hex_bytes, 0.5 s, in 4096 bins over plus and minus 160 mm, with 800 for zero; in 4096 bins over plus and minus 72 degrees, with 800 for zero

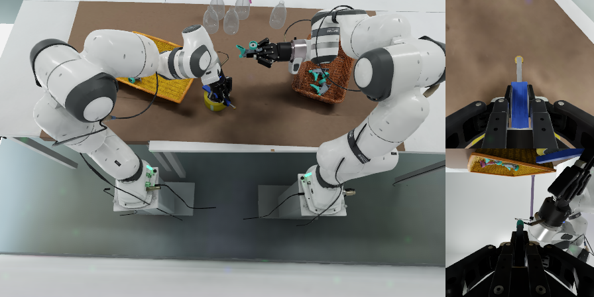R 110 853 709, -100 0 -6, 6 0 -100, 13. L 18 984 566, 35 89 -29, -64 -1 -77, 20. Camera 1054, 0 94 33, 100 0 0

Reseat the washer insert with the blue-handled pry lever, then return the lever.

800803804800800800FFF93B7735447FA7F97F9FEC
